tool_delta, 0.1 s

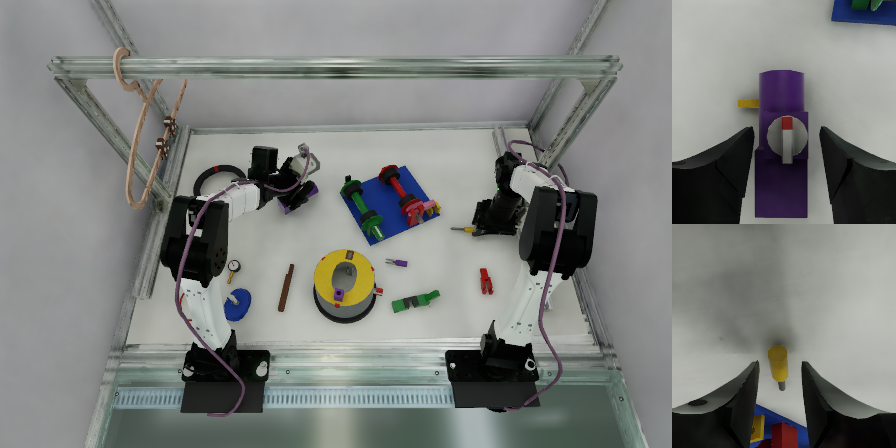R 359 943 531, 6 100 -2, -24 -1 -97, 36. L -134 904 642, 55 63 54, 57 19 -80, 54. Camera 969, -3 86 51, 100 4 0

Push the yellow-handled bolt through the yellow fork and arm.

R501499500501500500501 L500500500500500500501
